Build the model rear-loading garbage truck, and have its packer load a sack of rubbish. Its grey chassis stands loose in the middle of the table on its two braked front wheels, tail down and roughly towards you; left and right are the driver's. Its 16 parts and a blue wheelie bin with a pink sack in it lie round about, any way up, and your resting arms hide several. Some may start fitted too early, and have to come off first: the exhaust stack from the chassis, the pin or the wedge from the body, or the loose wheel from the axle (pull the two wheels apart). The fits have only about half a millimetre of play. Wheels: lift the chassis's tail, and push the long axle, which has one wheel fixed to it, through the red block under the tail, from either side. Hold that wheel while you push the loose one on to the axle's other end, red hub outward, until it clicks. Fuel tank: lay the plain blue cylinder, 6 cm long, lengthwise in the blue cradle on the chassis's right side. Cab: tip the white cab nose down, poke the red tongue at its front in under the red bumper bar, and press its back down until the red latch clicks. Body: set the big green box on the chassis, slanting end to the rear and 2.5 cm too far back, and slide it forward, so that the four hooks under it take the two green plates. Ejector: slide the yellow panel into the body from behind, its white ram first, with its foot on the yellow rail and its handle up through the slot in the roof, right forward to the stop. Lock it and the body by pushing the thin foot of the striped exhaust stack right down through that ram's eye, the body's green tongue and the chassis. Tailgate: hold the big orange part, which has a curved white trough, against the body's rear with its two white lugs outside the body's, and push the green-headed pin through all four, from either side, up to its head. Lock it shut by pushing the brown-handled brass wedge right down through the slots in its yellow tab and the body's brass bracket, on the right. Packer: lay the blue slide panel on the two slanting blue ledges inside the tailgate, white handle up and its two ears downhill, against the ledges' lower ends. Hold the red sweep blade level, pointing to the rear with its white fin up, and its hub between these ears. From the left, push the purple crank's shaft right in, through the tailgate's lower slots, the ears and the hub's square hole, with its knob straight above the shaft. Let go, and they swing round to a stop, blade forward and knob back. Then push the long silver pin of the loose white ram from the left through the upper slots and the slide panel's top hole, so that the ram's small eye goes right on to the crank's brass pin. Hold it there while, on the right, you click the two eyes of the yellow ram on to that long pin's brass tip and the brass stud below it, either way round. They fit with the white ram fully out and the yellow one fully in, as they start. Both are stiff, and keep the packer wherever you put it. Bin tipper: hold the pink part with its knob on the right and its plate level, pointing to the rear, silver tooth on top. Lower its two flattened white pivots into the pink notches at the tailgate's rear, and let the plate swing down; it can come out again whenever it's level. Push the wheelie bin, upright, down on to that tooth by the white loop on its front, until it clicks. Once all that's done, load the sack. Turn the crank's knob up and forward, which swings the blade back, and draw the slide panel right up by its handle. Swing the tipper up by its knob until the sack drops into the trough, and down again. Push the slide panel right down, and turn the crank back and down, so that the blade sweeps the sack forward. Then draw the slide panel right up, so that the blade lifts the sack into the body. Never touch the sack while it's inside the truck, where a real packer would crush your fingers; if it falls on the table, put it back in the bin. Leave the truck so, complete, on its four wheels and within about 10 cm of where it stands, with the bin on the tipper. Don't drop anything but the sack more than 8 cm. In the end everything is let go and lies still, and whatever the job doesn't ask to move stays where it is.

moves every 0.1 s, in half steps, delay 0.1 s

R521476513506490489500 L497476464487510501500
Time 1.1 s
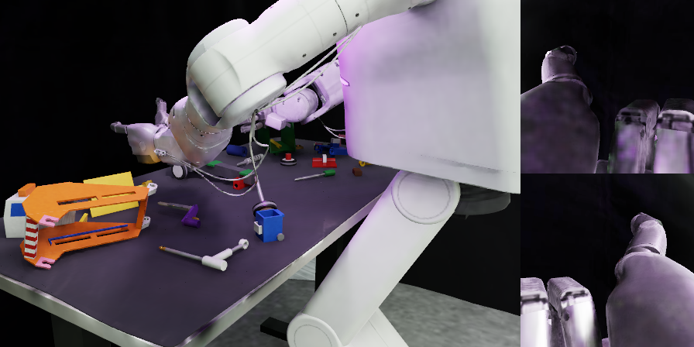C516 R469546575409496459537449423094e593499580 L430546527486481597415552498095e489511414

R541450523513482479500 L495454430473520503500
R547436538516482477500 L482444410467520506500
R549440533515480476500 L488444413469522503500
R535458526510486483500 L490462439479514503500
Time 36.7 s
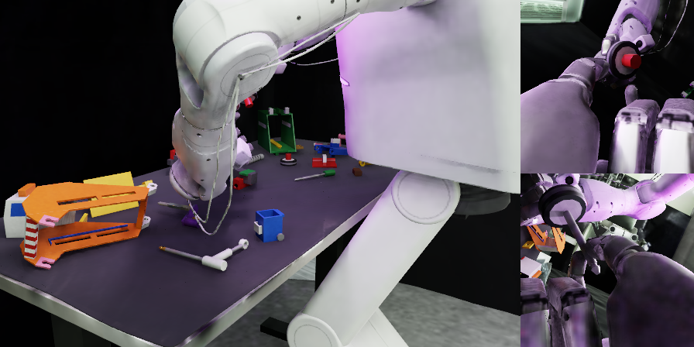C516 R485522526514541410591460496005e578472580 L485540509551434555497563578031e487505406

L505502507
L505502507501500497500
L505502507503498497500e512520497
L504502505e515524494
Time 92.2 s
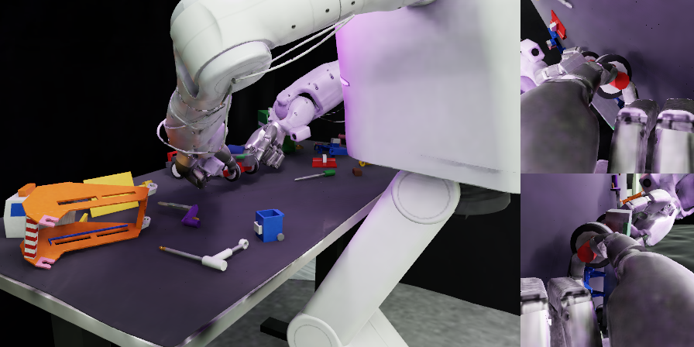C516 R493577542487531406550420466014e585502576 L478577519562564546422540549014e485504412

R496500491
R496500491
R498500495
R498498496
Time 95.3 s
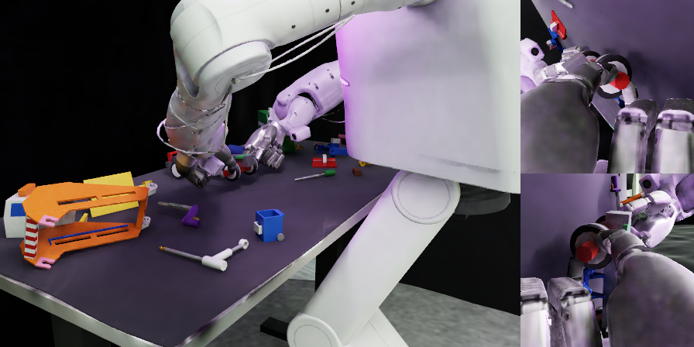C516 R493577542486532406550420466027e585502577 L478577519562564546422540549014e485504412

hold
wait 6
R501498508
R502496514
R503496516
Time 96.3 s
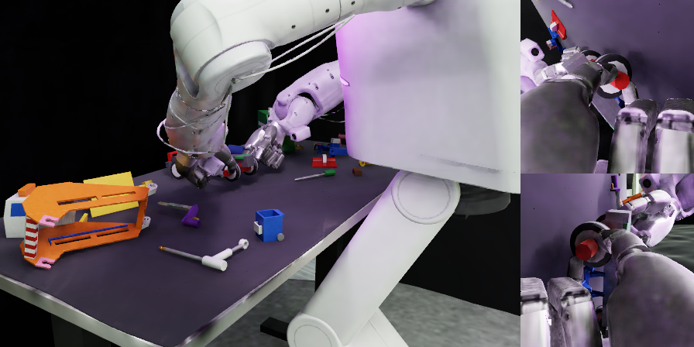C516 R493577543486531406550420466027e585502577 L478577519562564546422540549014e485504412

R501496513
R501496513
R503496512
R503496512
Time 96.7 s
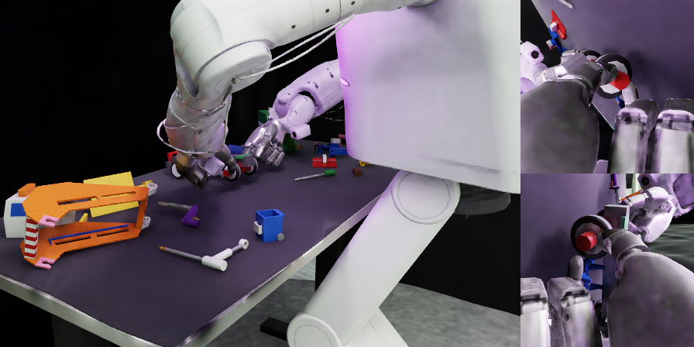C516 R493576545486531406550420466027e585502577 L478577519562564546422540549014e485504412

R502498510
R502498510
R501498508
R501498508
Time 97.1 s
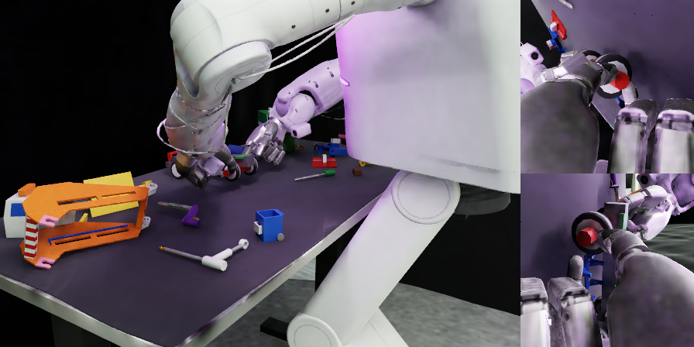C516 R494575547486531406550420466027e586501577 L478577519562564546422540549014e485504412

R501498508
R501498508
R501496508
R501496508
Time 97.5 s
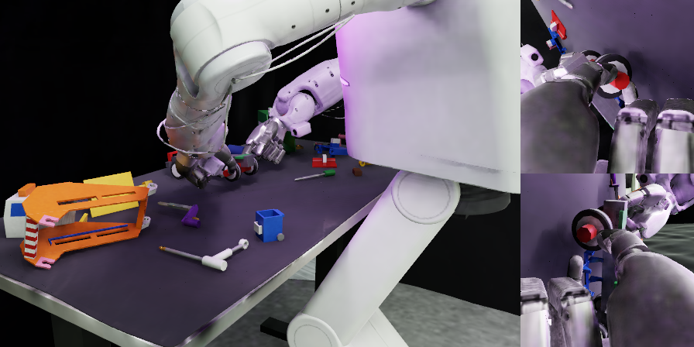C516 R494575548486531406550420466027e586501578 L478577519562564546422540549014e485504412

R502498510
R501498508
R501498508
R501498508
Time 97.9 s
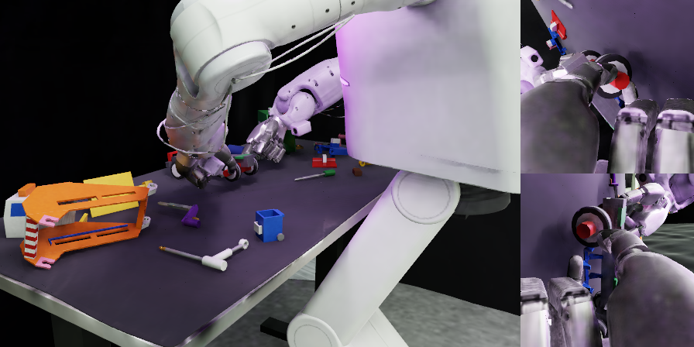C516 R494574550486531406550420466027e586501578 L478577519562564546422540549014e485504412

R501498506
hold
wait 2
L495502504499498503490
L491506509500498504490
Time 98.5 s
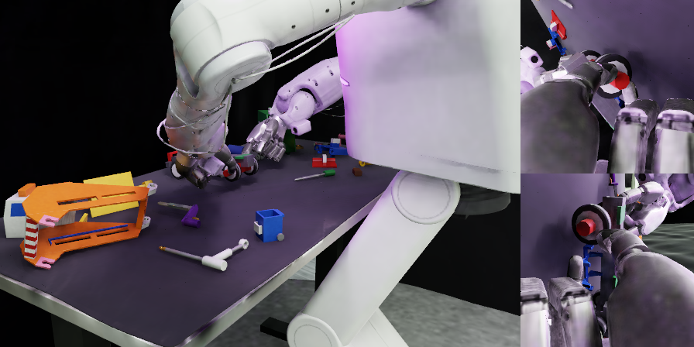C516 R494574550486531406550420466027e586500578 L478577519561565545422540548014e485504412

L487506510502498505490
L487504510
L488504507502498504490
L490506507503498503490
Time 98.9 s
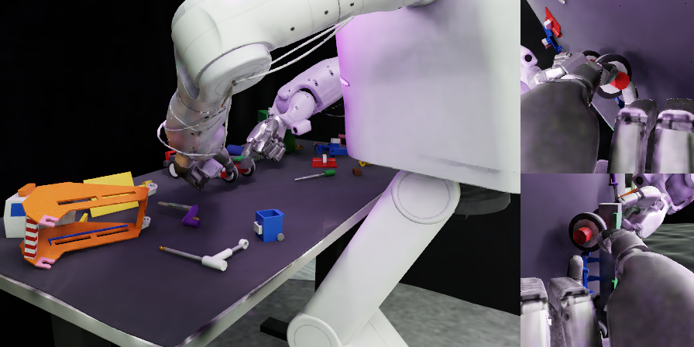C516 R494574550487531406550420466027e586500578 L476579521559566546421537548013e485505414

L492506506504498505490
L492506506
L492504506502498504490
L493504505
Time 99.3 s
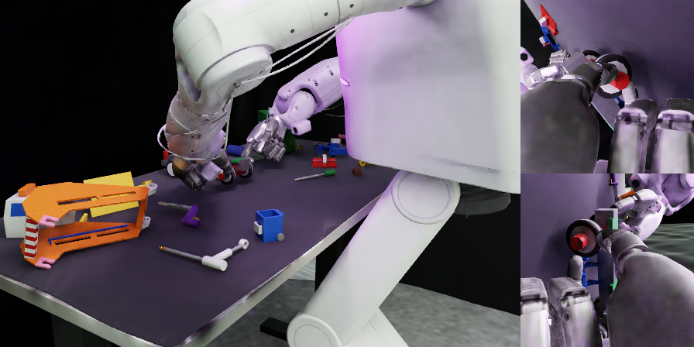C516 R494574550487531406550420466027e586500578 L475580522557566548420534549013e485506415

L493504505502498504490
L495502504
L495502504
L493504505503498503490
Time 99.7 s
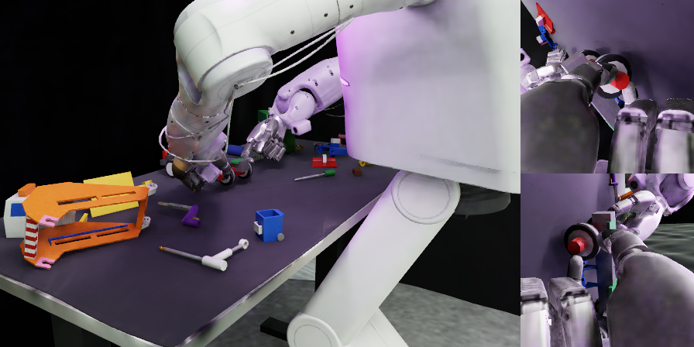C516 R494574550487531406550420466027e586500578 L474581523556567549419533548013e485506415

L493504505
L493504503502498504490
L493504503
L493506505502498504490
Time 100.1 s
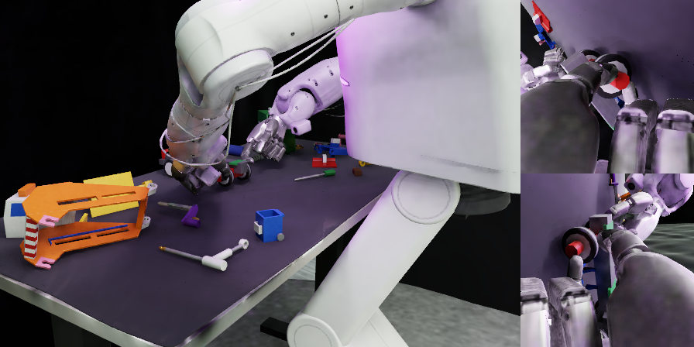C516 R494574550487531406550420466027e586500578 L473582524554567550418531548013e486507416

L493504505
L493502505503500503490
L495502502
hold
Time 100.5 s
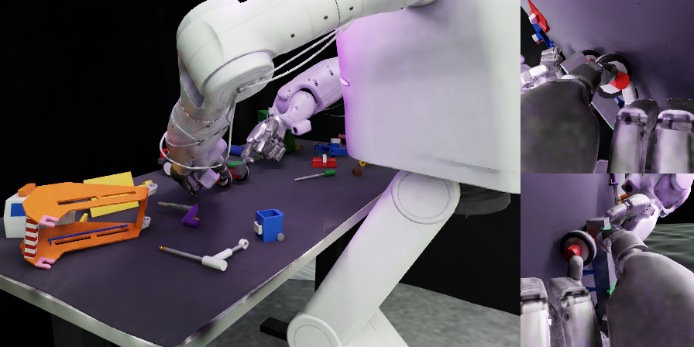C516 R494574550487531406550420466027e586500578 L473583524553567551417528549013e486507417

hold
hold
L498500501498498501519
L498500501498498501519
L497500499500500500514
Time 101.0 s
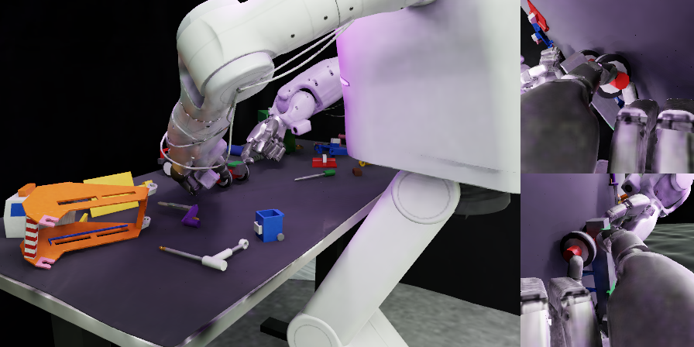C516 R494574550487531406550420466027e586500578 L472583524553568551417528548026e486507417

hold
hold
hold
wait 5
R496500511509496500540 L495492493
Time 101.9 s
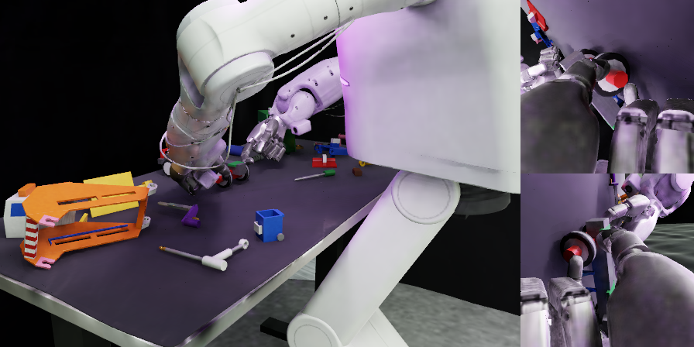C516 R494574550487531406550420466027e586500578 L472583524553568551417528548027e486507417

R494500522519490498540 L488484488
R492500526522488499532 L484480488
R494500516513494501515 L490488491
R497498508508496499507 L493488490
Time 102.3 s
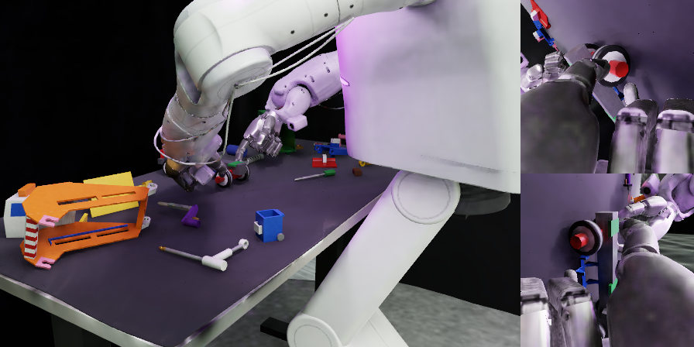C516 R493574555492543410552425460077e583498578 L470580522553568551417528548027e485505414

R496500511510494498500 L494482487498500496500
R495500513511494500500 L489478485
R497500512509494500500 L489476485498498496500
R497500512511494500500 L490478483498498495500
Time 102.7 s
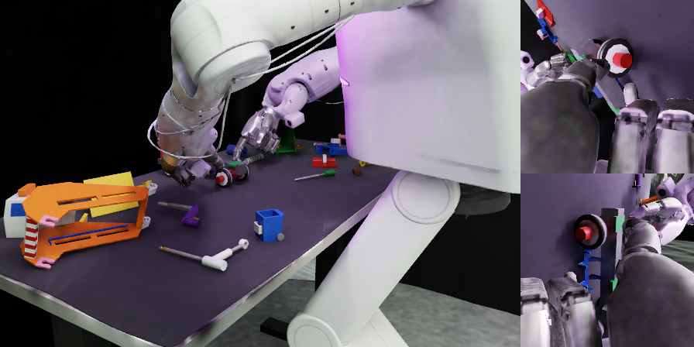C516 R492574558496550413553427456078e582496578 L469575519555567551418531548027e485503412

R494500511511494500500 L490478483
R496500506506496499500 L493486490501500497500
R498500505506498499500 L496484491499500494500
R498500510509496500500 L499478487497500493500
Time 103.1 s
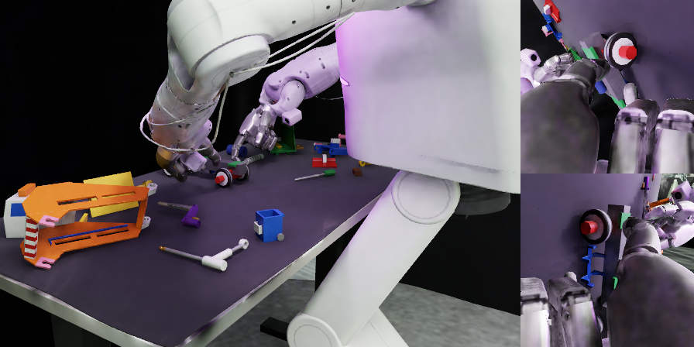C516 R492574560499555416554430454078e580495577 L468572516557565550419535548027e484501408

R496500511509496500500 L498476486497500493500
R495500509508496499500 L499478483498498490500
R498500510508494499500 L499476483498498490500
R498500510509494500500 L497476484497500493500
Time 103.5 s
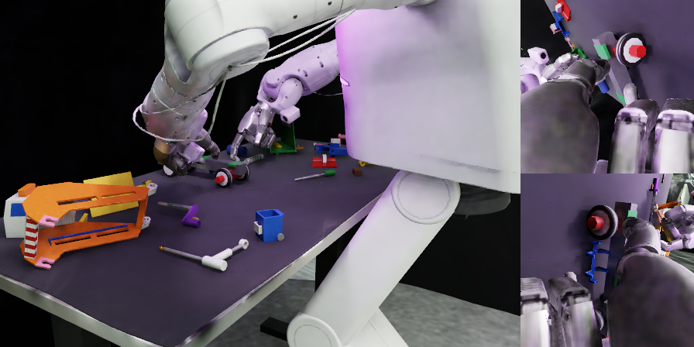C516 R491574562502560420556433451078e579494577 L468566513561562550421541546027e484498405

R496500511509496500500 L498476486497500493500
R495500509507496501500 L499480487497500493500
R497500508506496499500 L499480487499500492500
R497500508508496499500 L498476486499498492500
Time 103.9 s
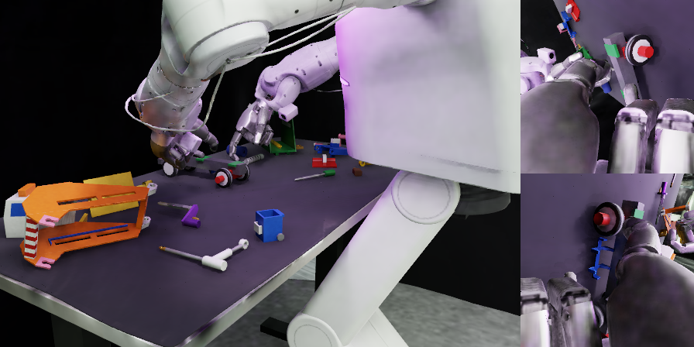C516 R490574564505565424558436449078e578493577 L468562510565559548424547546027e484496403

R496500511509496500500 L497476484497498493500
R496500511509496500500 L497476484496500491500
R496500511509496500500 L500476485498500490500
R496500511509496500500 L500476485499500492500
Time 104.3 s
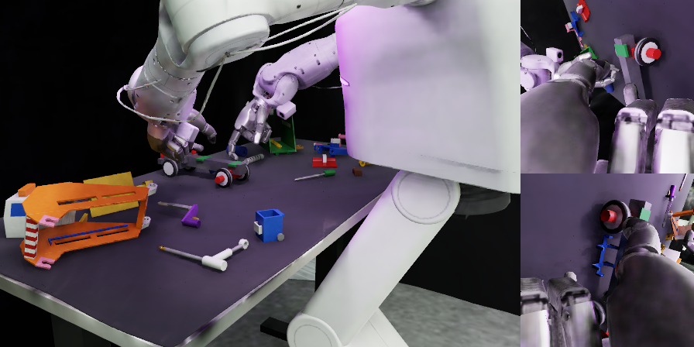C516 R490574567507570429559439447078e576492577 L467557507569555547427553544027e485494400

R496500511509496500500 L497478484497500493500
R495500509508496499500 L499480487497498493500
R495500509508496499500 L499478487499498492500
R497500508508494499500 L498476486498500490500
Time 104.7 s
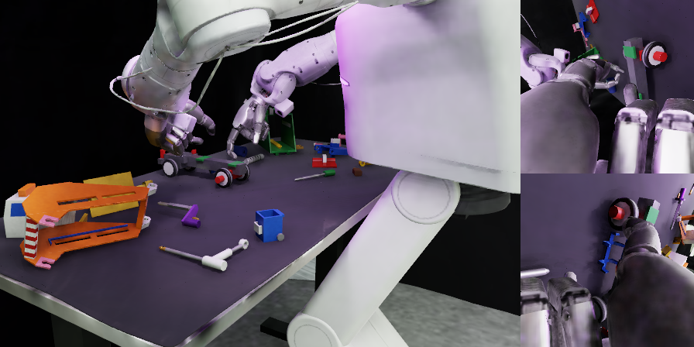C516 R489574569510574433560442445078e575491576 L467552504572551547431558543027e485492397

R498500510509494500500 L497476484496500491500
R497500508509496500500 L500478485497500493500
R495500509509496500500 L500478485499500492500
R496500511509496500500 L498476486498498490500
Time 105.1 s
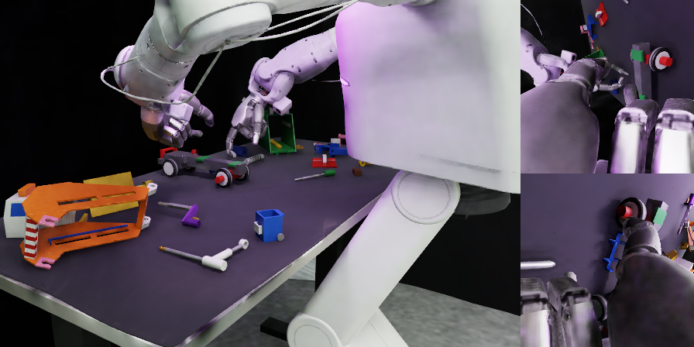C516 R489574571512578439562446444078e574490576 L468547501575547546435564542027e486490395

R496500511509496500500 L497476484496498491500
R495500509506496499500 L498480486498500495500
R493500514513492499500 L499490494
R493500523520490500500
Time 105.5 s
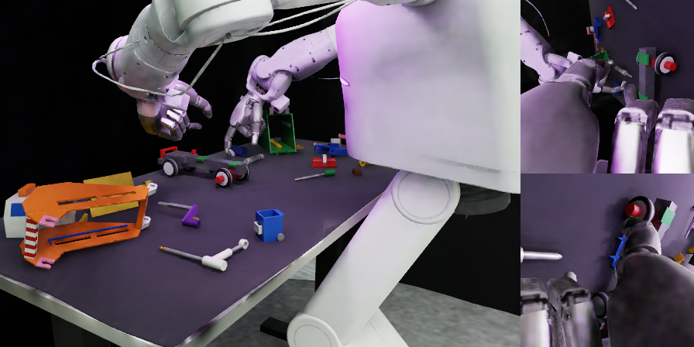C516 R488574574515582445565450442078e572489575 L467543498577544545438567540027e486488394

R492498526520490500500
R494498516513494499500
R493498514513492501500
R494500522520490500500
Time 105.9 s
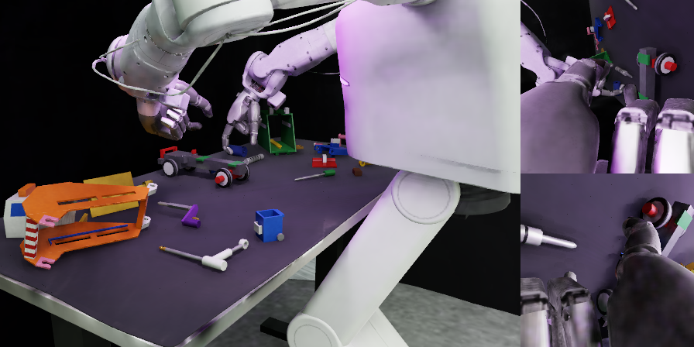C516 R486573579518588457568457441078e569487574 L467543498577544545438567540027e486488394

R491500524522488499500
R493500514513492499500
R493498514512494501500
R493500523520490500500
